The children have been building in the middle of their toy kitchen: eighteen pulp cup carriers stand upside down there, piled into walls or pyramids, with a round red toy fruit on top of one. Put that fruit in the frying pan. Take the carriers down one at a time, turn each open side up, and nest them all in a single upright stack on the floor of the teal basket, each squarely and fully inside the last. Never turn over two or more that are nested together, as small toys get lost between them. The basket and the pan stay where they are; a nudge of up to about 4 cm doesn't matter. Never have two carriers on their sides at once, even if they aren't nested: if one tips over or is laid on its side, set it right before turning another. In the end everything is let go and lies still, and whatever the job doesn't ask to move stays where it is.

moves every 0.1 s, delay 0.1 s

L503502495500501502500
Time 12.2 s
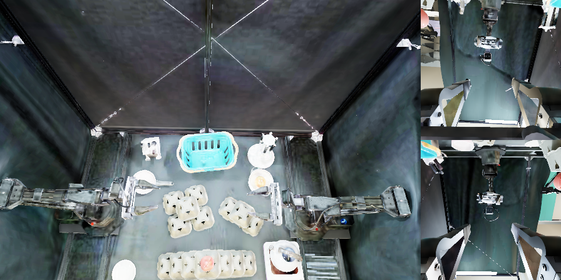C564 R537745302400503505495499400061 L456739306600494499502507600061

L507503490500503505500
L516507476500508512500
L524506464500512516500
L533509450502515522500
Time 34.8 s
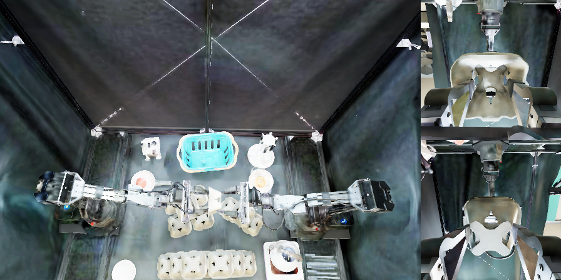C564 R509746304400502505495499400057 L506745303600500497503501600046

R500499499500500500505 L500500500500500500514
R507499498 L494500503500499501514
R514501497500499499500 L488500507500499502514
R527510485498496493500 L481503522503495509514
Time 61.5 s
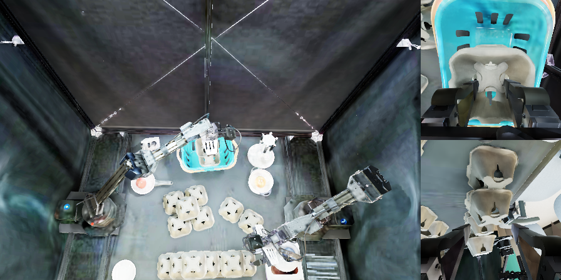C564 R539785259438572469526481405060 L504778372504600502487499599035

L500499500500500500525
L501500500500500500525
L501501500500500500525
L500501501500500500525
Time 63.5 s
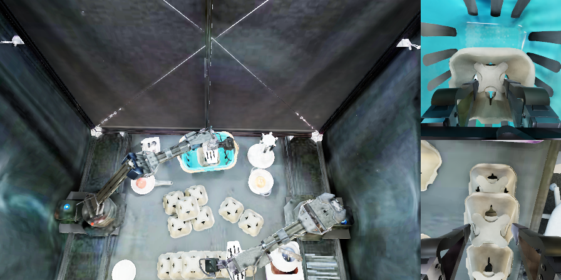C564 R528796253501600503505503400060 L505806372502600500487500599035

R502504502 L497509498
R502502502 L497508498
R503500502500501499461 L497503498
R503500501500501499461 L497497498
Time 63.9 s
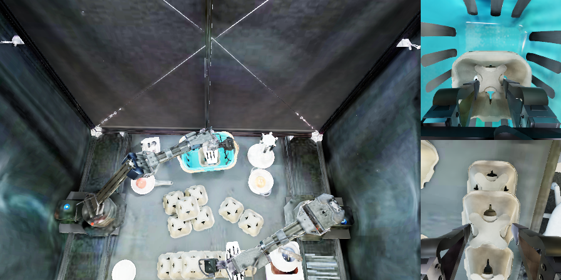C564 R527797253501600503505503400058 L505806372501600500487500599032

R503499501500501499467 L498481498500500500489
R503499502500501499468 L499466499501500499489
R502492502500501500468 L501444498503500495494
R502486502 L502425497505500491500
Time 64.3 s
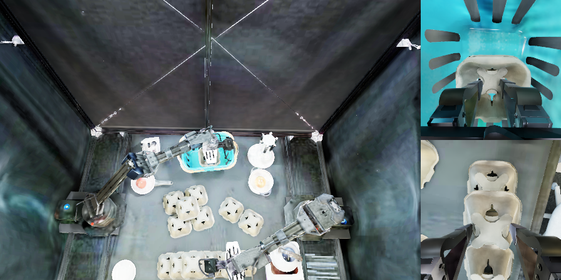C564 R527798253501600503505503400055 L503803371499600499487501599022

R499469509498501505490 L500419489508500484500
R495452514495500510490 L498420482511500479500
R490442528491501520490 L494432471513501473500
R487442542489502527490 L492445461513501471500
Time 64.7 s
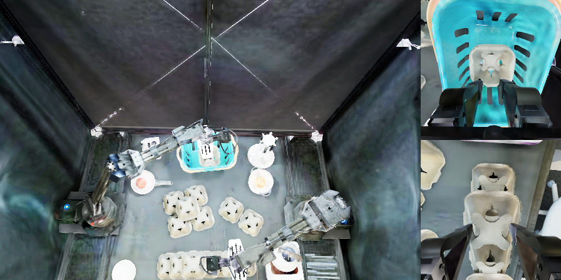C564 R528788255496600500505500400055 L502778369518598509485494599022

R484448550489504533490 L490458455512502469500
R483455552491504536490 L489468452510502468500
R483463550493505539490 L488477450508503467500
R483468548495505540490 L488482447507504467500
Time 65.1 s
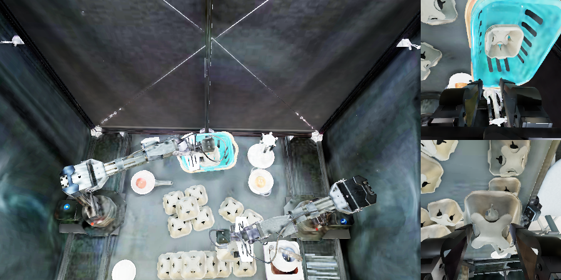C564 R522771270458590489504489401055 L498762354553582521483486597022

R482473547498505541490 L487487445505506468500
R482476546500506540490 L488491444504507468500
R482478544502507540490 L488495443502508468500
R483480543503508540490 L489498442500510469500
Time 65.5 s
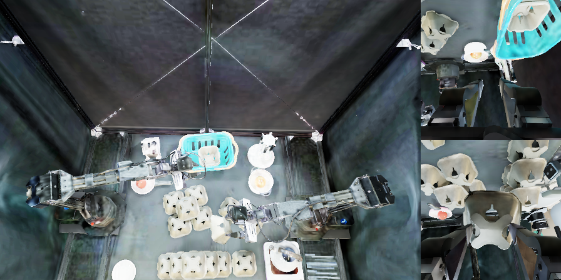C564 R516762286421560490504489401055 L493756336582553522482488598022

R485482539505508538490 L492500440499512470500
R487485535506507534490 L493502441497512471500
R490490527506506527490 L499504444494512474500
R492492523505505522490 L503505448493512477500
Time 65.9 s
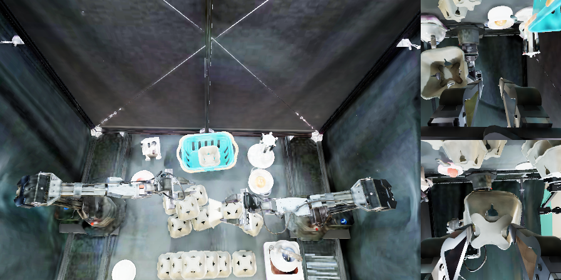C564 R511756298402521500499495400054 L489753316598518509492494600022

R494496516504504515490 L519509461495509486500
R496499512503503510490 L532511473497507493500
R498501507502502505490 L539510487499503498500
R499502505 L540507494
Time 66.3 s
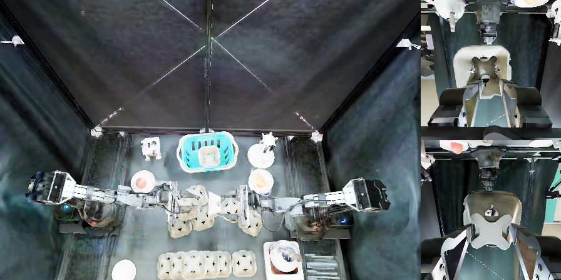C564 R509753302400503504496498400054 L495753304600500499501501600022

R499502504 L534506496
R499503504 L528506497
R499502503 L520507497
R499502504 L514507498
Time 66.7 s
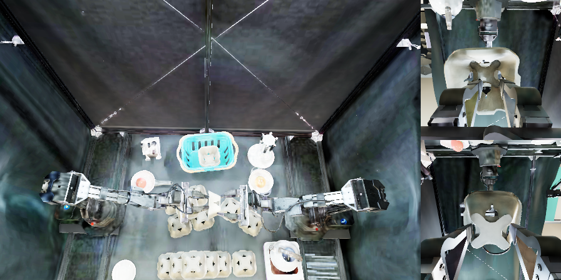C564 R509753303400502505495498400054 L505753304600499498502501600022

R500501502 L509506497
L506506497
L504506497
L503506497
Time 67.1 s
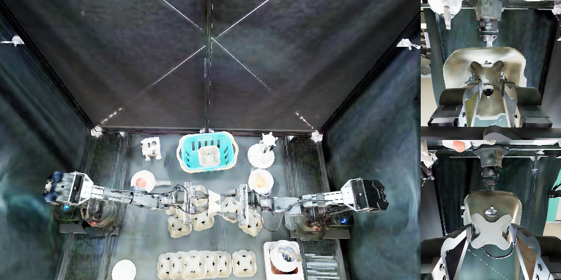C564 R509754304400502505495499400054 L507753304600499498502501600022

L503506498
L503506497
L503505498
L502503498
hold
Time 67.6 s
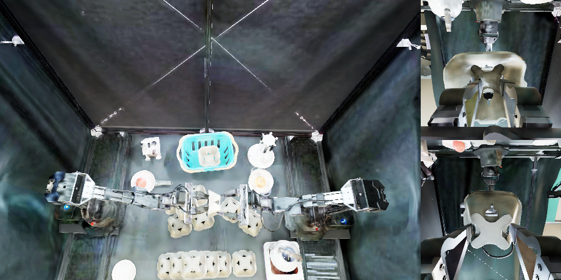C564 R509754304400502505495499400054 L508755304600500498502501600022

hold
hold
hold
hold
L500500500500500500538
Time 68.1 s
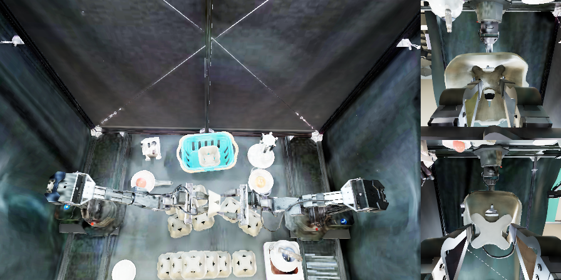C564 R509754304400502505495499400054 L508755303600500498502501600022

L500500500500500500538
L499501501500500500525
L499501501500500500522
L499501501500500500522
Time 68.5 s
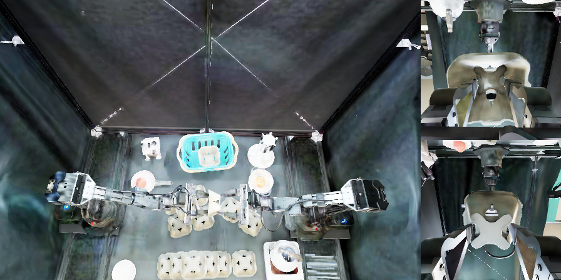C564 R509754304400502505495499400054 L508755303600500498502501600038

L499501501500500500522
R500500499500500500514 L500500501500500500522
R500500499500499500508 L499501501500500500522
R507501499500499499507 L494501504500499501522
R513501499 L488501507500498502522
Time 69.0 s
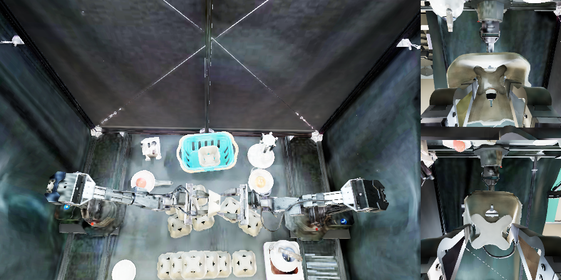C564 R509754304400502505495500400060 L508754303600500497503500600038

R529508499497500494500 L481500522502495508522
R542514498495500489500 L476499537504492514522
R554526496492500480500 L478499554505488523522
R559536495491500473500 L481501563505487529522
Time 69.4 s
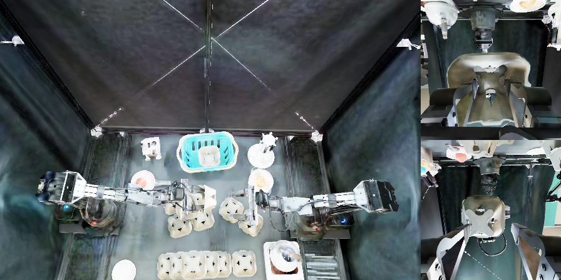C564 R520757303401511504495496400060 L503755310599512503497497600038

R559544493490501468500 L489500566504487533522
R557548493490501465500 L493498566503488534522
R554550491490501464500 L497500566501489536522
R553550489489502463500 L499504565499490537522
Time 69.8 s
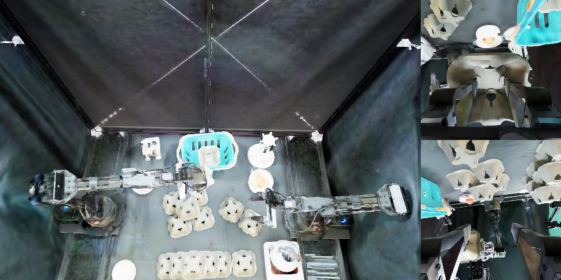C564 R540771301411546504489487402060 L500756332586549518486488598038

R547546490491503465500 L501508563496493537522
R542540491494502468500 L502510560493494537522
R532530493496501474500 L503514557490495537522
R524523495497502479500 L503516554488496536522
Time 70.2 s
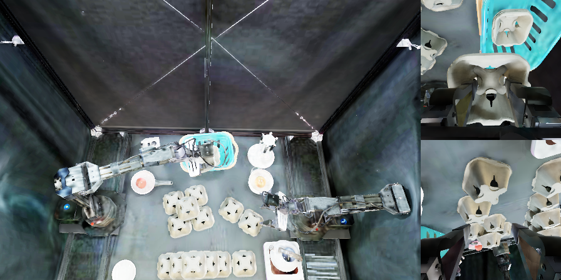C564 R557787298437577499479482404060 L502761353553582521484486598038

R515515495498501485500 L502521545487498533522
R509509496499501490500 L500523538487499529522
R503503498500500495500 L499524525489500521522
L499523517492500515522
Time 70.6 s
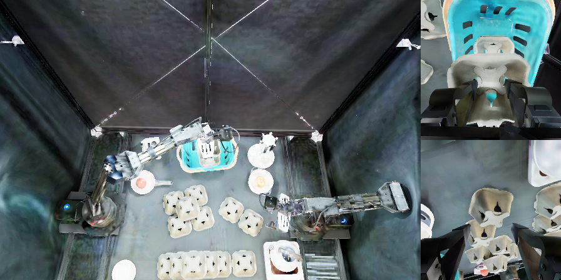C564 R564793297451587498474483405060 L504771369516598508486494599038

R498498499 L499515508496500508522
R498498499 L498508504498500504522
R497498499 L499498502499500500521
R498498499 L499493501500500499521
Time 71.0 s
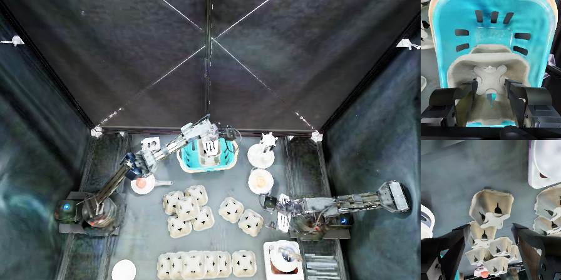C564 R564793297452588499474484405060 L505780372504600502487498599038

R498498499 L498490501500500499521
L498490501500500499521
L498490501500500498521
L498490501500500498521
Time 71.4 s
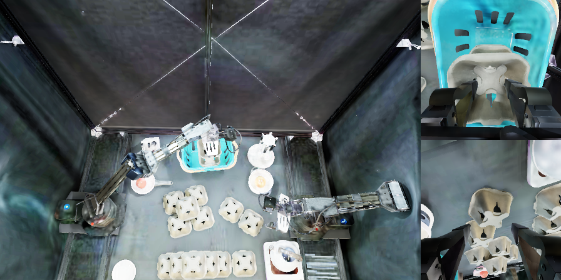C564 R563793297452588498474484405060 L505780372503600502487499599038

L498490501500500498521
L498490500501500499521
L498492500501500499521
L499494499500500500521
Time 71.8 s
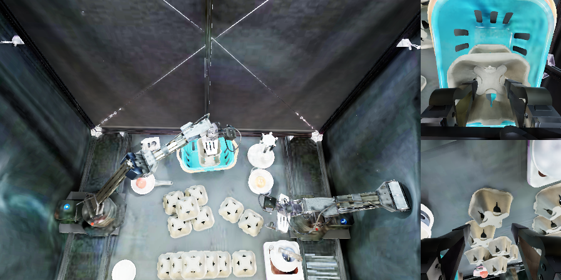C564 R563793297452588498474484405060 L505779372504600502487499599038

L500498499500501500521
L501499500500500500521
L501500501500500499521
L501501500500500500521
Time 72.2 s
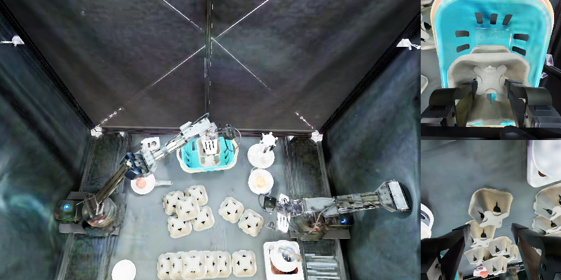C564 R563793297452588498474484405060 L504778372504600502487499599038

L500501500500500500521
L500501500500500500521
L500501500500500500521
L500501500500500500521
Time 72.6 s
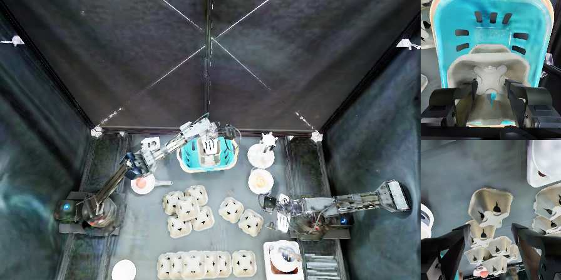C564 R563793297452588498474484405060 L504778372505600502487498599038

L500501500500500500521
L499501500500500500521
R498501500499501497500 L499507500499500502521
R495503500499503493500 L499512500499500503521
R487506499498507485500 L500530500498500503521
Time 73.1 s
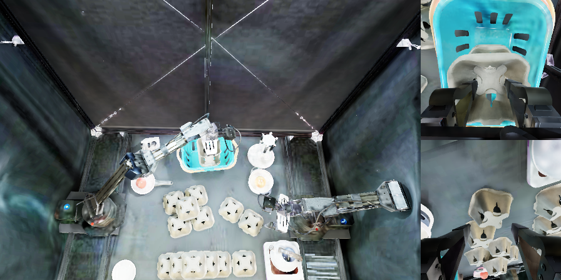C564 R563793296454589498473484405060 L504778372504600502487499599038

R481508499498511478500 L501549501498500503521
R477510498498513473500 L501558501498500503521
R475512498499514471500 L500556501499500503521
R478517499500512475500 L499548500499500502521
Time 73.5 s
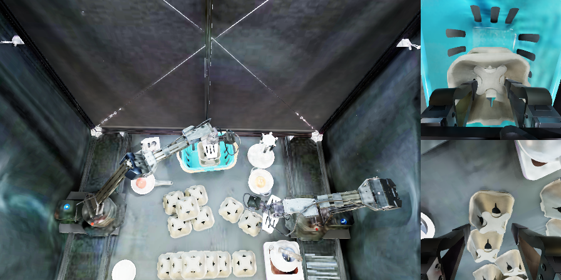C564 R557796296479598500456491411060 L505791372502600501487500599038

R482522499501509480500 L498544499499500502521
R490524500501505488500 L499534499499500502521
R495523500501502495500 L499526499499500502521
R498516500 L498519499499500502496
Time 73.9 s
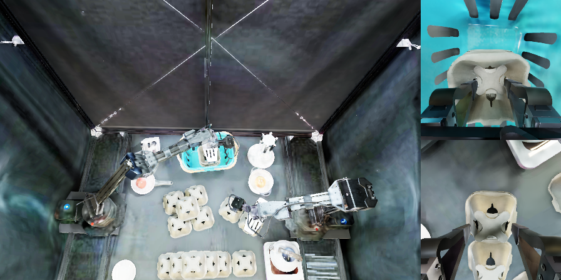C564 R552805296503600501446503416060 L505802373502600501486500599038

R500511500 L498514498
R504506501 L498512498
R505503501 L499510498
R505501501500500499461 L499504498
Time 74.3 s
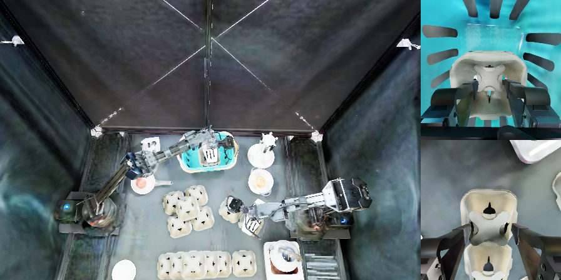C564 R550808296502600502446502416060 L505803373502600501486500599036

R505501501500500499461 L499499498
R504501501500500500470 L500483499499500500486
R504500501500500500470 L502469500500500499486
R504493501500500500471 L502450498503500495492
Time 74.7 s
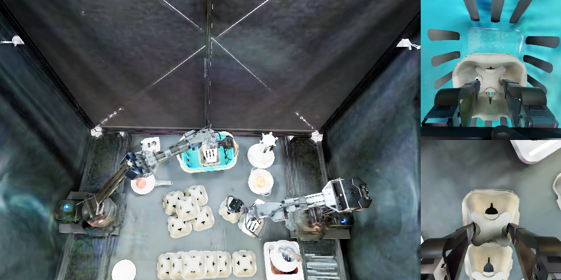C564 R550808296502600502446503416052 L504801372500600500486500599027

R503486501 L501434496505500491500
R496468502500498505490 L500425488509500483500
R488452503499497510490 L496428479511500478500
R476438504500493520490 L495440468512501473500
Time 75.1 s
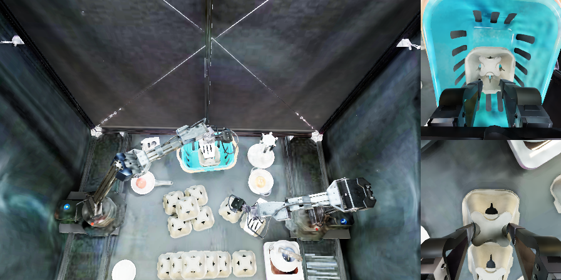C564 R552803296501600502447502415052 L502781371512599506485496599022

R470432506500490527490 L493451459513502471500
R463434508502488534490 L492464452512503469500
R461439510503489537490 L491473450510503468500
R459446509505490540490 L490480449508503468500
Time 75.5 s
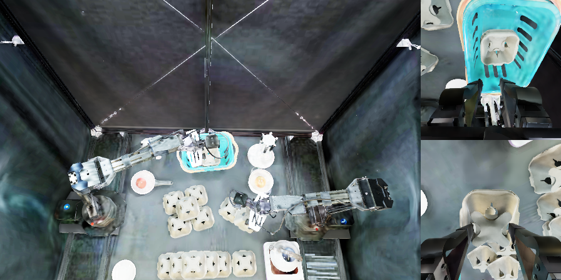C564 R542783297470596501460488409052 L498764358546587520483487598022

R460452509507490540490 L490485447507504468500
R462460509509491540490 L490490445505506468500
R462464509510493540490 L491493443503508468500
R463469509511494541490 L492497442501509469500
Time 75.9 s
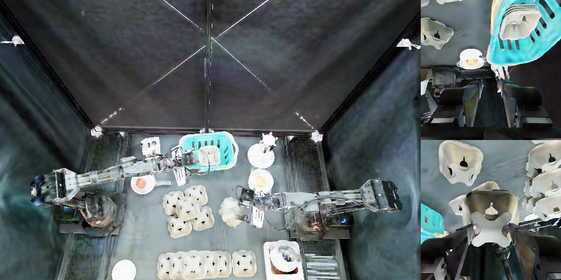C564 R528767300430571502480483403052 L493757340577560523481486597022

R465472508511495541490 L493498441499510469500
R468476509510498538490 L495501439498512471500
R471480509510499535490 L496502441496512472500
R477484507509499529490 L502505444494512475500
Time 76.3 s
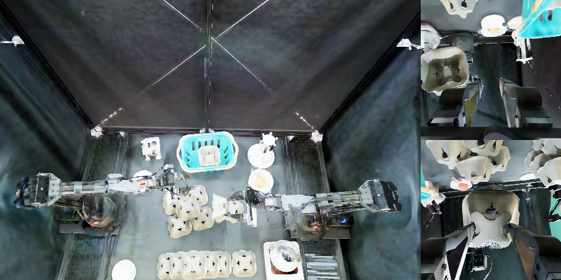C564 R516758302405531503493491401051 L489753321596526513489493599022

R481487506508500525490 L507505447494513477500
R488492505505501517490 L522510461496510486500
R492495505503501511490 L534511473498507493500
R496497505502501506490 L540512486499503499500
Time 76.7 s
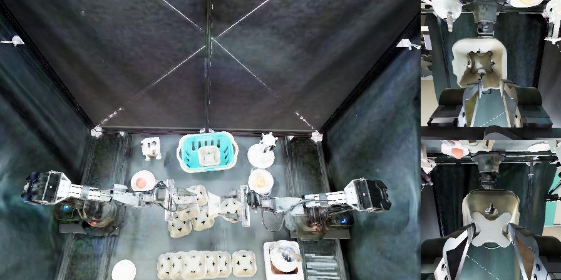C564 R510755302400505504496498400051 L492753306600500500500500600022

R498498504501501503490 L541507492
R499499504 L535507494
R500500504 L530507495
R500500504 L523508495
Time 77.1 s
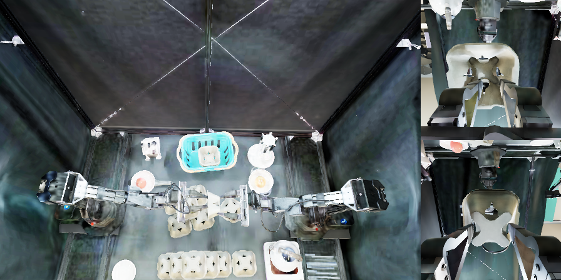C564 R509754303400502504496498400051 L503753305600499499501500600022

R500499504 L517508496
R500499503 L511507496
L508507496
L506507495
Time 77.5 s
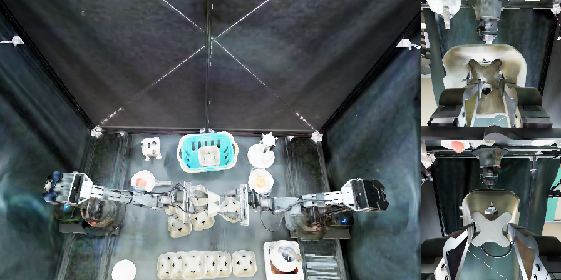C564 R509754303400502504496498400051 L507753304600499499501500600022

L506508496
L505508496
L505507496
L504505496
L503503497
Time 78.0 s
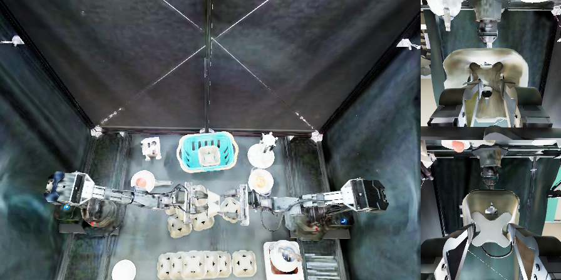C564 R509754304400502505495499400051 L508754304600500498502500600022

L501502499
hold
hold
hold
L500500500500500500538
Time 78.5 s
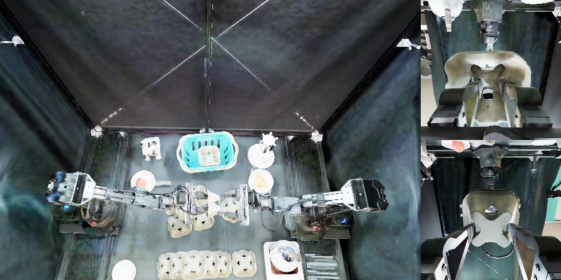C564 R509754304400502505495499400051 L508755303600500498502501600022

L500500500500500500538
L500500501500500500525
L500501501500500500525
L500500501500500500525
R500500499500500500514 L500500501500500500525
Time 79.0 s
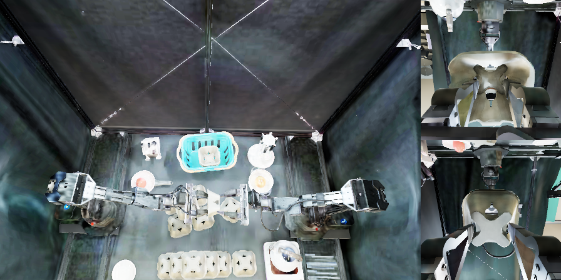C564 R509754304400502505495499400051 L508755303600500497503501600035

R500500499500500500511 L500500501500500500525
R506501498500500499509 L494500504501499501525
R513500497 L489500508501498502525
R527505489498497494500 L480499523502495508525
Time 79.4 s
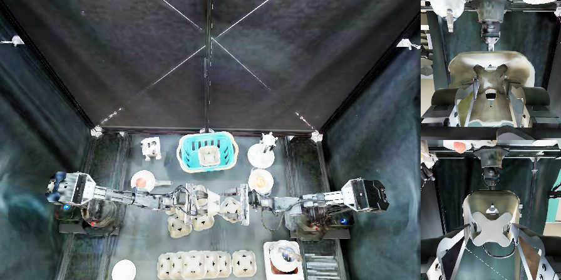C564 R510754304400502505495499400060 L508755303600500497503501600035

R539509481496494489500 L475500536504492514525
R545518466495490481500 L477501553506488523525
R547525457494487475500 L480503562506487529525
R544530449494485469500 L487502565504487533525
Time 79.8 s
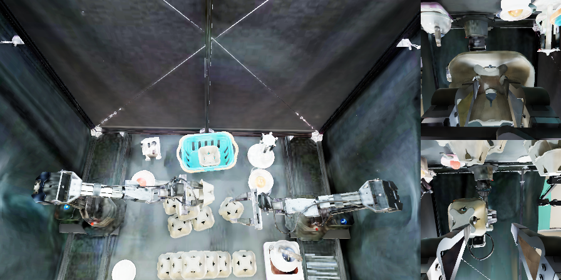C564 R523758296402517497502494400060 L502756315598520507494495600035

R541532449496484467500 L492499566503488534525
R536530447499484467500 L496501565502490536525
R533526445499484467500 L498505564499491537525
R529523449502486469500 L500509561496493538524
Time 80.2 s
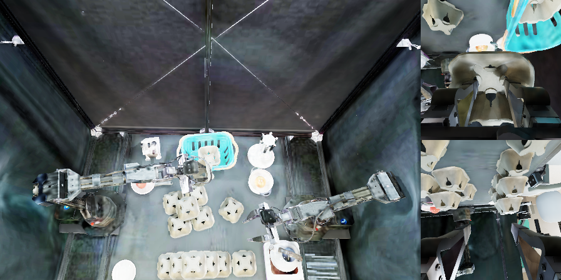C564 R538770278418553479516486402060 L501757337579558520485487598035

R525522454504487472500 L501512560493494538524
R519517462505490478500 L502516556491496537524
R514513468505492482500 L502519554489497537524
R508507477504495488500 L501522545487499533524
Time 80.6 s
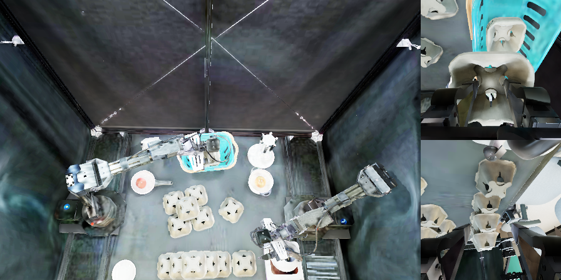C564 R547779263443577472525483405060 L503763358543588518485487598035

R504503484503497492500 L500524537487499529524
R500498491501498497500 L499525525489500521524
R498497495 L499524515492500515524
R497496497 L498516507495501508524
